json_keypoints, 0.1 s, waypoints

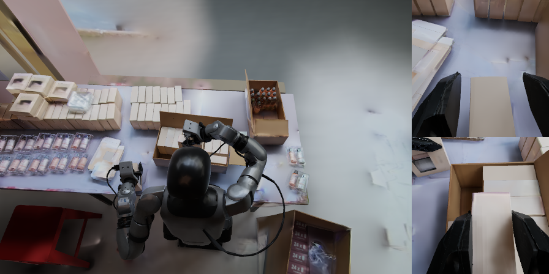R 272 72 183, 4 77 -63, 100 -6 0, 33. L 172 291 99, 87 17 -45, 20 -98 0, 55. Camera -167 -37 1058, 46 2 -89, 7 -100 1
{"right": {"points": [266.6, -21.0, 259.5, 245.0, 73.2, 183.6, 298.3, 70.1, 183.4]}, "left": {"points": [67.5, 270.2, 153.4, 179.8, 254.3, 99.1, 165.0, 327.9, 98.8]}}

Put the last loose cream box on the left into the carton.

{"right": {"points": [265.4, -20.1, 228.5, 260.1, 72.3, 151.4, 280.1, 71.2, 151.3]}, "left": {"points": [68.7, 271.7, 150.8, 178.5, 255.6, 91.4, 163.0, 329.9, 91.1]}}
